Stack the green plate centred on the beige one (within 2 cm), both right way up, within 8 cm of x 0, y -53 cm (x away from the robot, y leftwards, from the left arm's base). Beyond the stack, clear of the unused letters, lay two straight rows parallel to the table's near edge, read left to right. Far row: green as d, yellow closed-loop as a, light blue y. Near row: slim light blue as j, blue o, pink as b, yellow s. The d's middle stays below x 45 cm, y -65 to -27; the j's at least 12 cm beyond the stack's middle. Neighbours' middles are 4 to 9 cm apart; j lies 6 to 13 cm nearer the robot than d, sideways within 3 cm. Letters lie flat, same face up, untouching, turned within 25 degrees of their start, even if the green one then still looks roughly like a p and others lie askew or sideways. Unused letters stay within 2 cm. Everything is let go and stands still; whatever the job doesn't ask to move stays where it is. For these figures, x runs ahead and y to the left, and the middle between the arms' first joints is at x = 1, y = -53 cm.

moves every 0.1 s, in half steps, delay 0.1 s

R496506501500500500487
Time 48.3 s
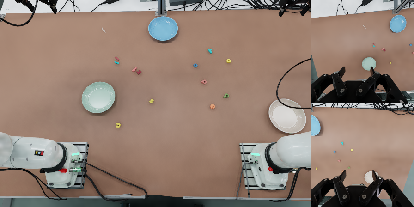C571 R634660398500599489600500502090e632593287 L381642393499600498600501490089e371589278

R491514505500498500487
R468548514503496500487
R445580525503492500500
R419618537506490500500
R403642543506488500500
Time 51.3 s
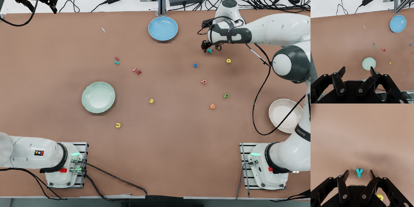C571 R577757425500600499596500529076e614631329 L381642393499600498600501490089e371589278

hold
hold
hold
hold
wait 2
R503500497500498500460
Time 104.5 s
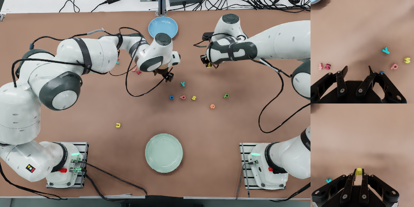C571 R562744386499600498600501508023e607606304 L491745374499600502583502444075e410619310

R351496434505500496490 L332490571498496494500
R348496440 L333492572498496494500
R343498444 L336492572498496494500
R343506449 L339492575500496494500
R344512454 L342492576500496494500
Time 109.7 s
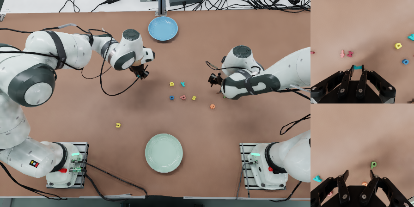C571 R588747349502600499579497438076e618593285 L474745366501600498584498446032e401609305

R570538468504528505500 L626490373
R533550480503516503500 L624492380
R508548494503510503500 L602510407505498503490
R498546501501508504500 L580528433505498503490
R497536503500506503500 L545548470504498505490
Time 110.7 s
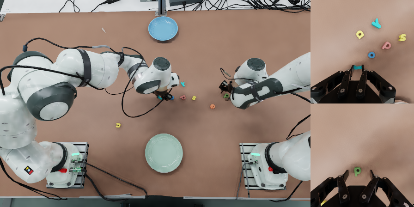C571 R594757344501600499572498431076e618594288 L496754342500600497585498447032e413614302

R497500513 L506508510506498500490
R499500511 L506502510507498502490
R499502508 L506502510507498502490
R501502504 L505504509507498502490
L504504507
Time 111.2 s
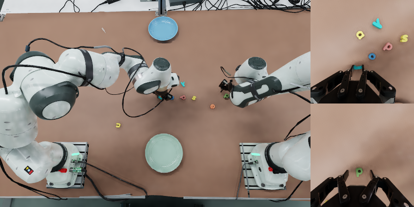C571 R594757345500600500572500431076e618594288 L496754343500600498585499447032e414615302

L504504505
L504504505
L503504503
L501502504
hold
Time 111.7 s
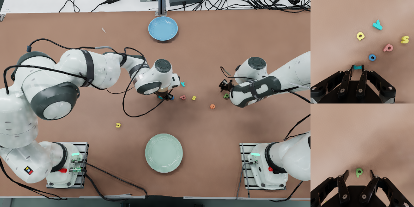C571 R594757345500600500572499431076e618594289 L497755344500600500585500447032e414615302

hold
hold
hold
hold
R499500498500500500460 L499502498
R497498497500500500460 L499506498
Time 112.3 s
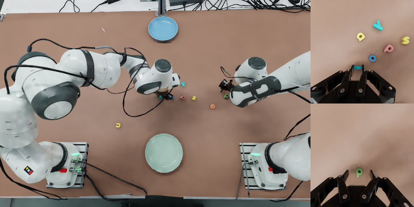C571 R594757345500600500572499431076e618594289 L497755344500600500585500448032e414616302

R497500497500500500460 L499508498500500500516
R497500497500500500460 L499508498500500500516
R497498497500500500460 L499506498500500500516
R497500497500500500464 L499504498500500500510
R497500497500500500478 L499492498
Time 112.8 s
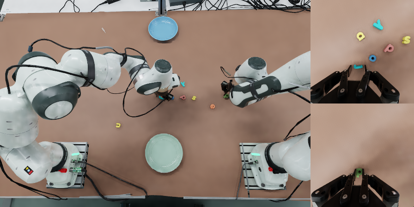C571 R594757345500600500572499431023e618594289 L497756344500600500585500447048e414616303

R497500497500500500478 L500482500
R497488497500500500478 L492450499
R497478497 L482420500
R487446497 L436406496498500501540
R479414500 L391400492497500503540
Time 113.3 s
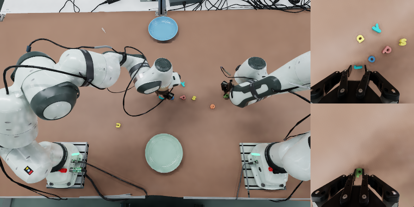C571 R593755346500600500572500431023e619594286 L497749346501600503585501448055e410611300

R435410507 L337410483494500502540
R398414515 L299422478493502504526
R353442524 L279430474493502501513
R323470529 L278434472
R308492536 L282436471
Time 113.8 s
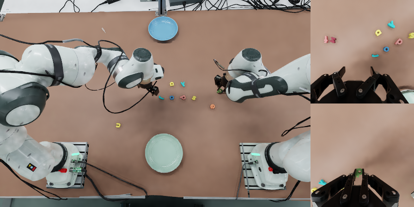C571 R571742350497600501573503431023e616593283 L465738348499600500585501448088e395598289

R303508542498502494490 L287438470
R303520551496502493490 L307442472
R304524555496502493490 L323446473
R303522558496502493490 L373458476
R303520561498502491490 L414470475
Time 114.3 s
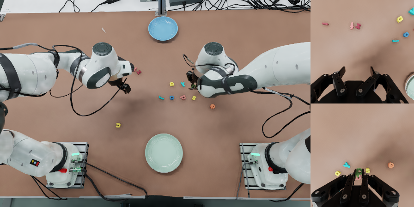C571 R536742356497600500573503432023e603600290 L435730348499600500585501448088e383590276

R306518561499502493490 L455480475
R309516561499504493490 L478488477
R343532553501504492490 L486492480
R377548549501504492490 L490494482
R427564538502502490490 L490494482
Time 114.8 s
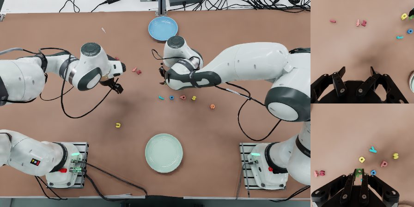C571 R501745363496600499573502432023e586616300 L431728346499600500585500447088e379588269

R466570528502502490490 L490492485
R491558521502502490490 L489492491
R503544516504504492490 L492492494
R504524515505504493490 L496494495
R504510515505502493490
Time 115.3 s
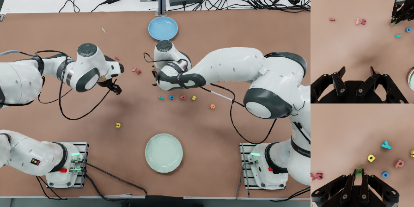C571 R498755364498600497573500432023e580625303 L429727345501600500585500447088e378588268

R504504515506502495490
R504502515506502495490
R506502513506502495490
R506502513506502495490 L501502502
R506502513506502495490 L503502503
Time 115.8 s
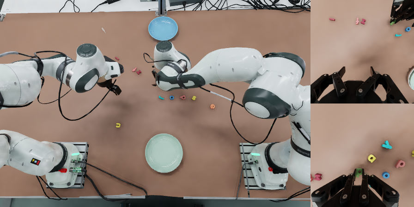C571 R498755365498600498573500432023e579626304 L429727344500600500585500447088e378588267

R505502512505502496490 L503502503
R502506509 L503502503
R501510504 L503502503
R500510503500500497515 L503502503
R500508503500500497515 L503502503
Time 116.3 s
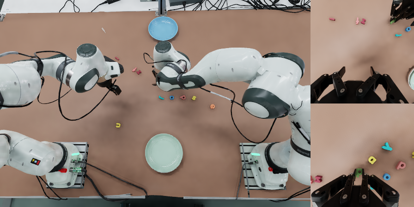C571 R498756366500600500573500431023e579626304 L429727344500600500585500447088e378588267

R498504501500500500515 L503502503
R500502500500500500510 L503502503
R502490499 L503504503
R502480499 L501504502
R502444499 L501504502
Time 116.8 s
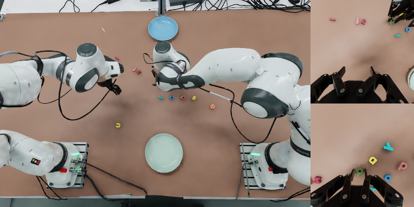C571 R498756366500600500573500431038e579626304 L430727344500600500585500447088e378588267

R503410497 L501504502
R508380494499500498540
R512362490497500497540
R514368486497500497540
R517382483497500497538
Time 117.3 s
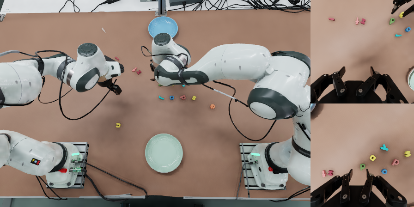C571 R496739368499600501572502431065e582621301 L430728345500600499585499447088e378588268

R516418482497500497524
R514448483497500497511
R513476481
R511490483
R513494484
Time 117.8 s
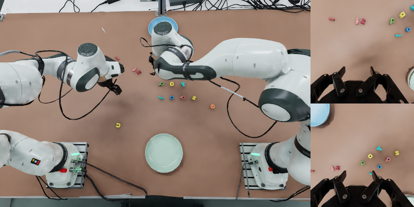C571 R496728368499600501572502431089e585615299 L430728345500600499585499447088e378588268

R513494484
R513494484
R513494484
R511494485
R509494489
R508494491
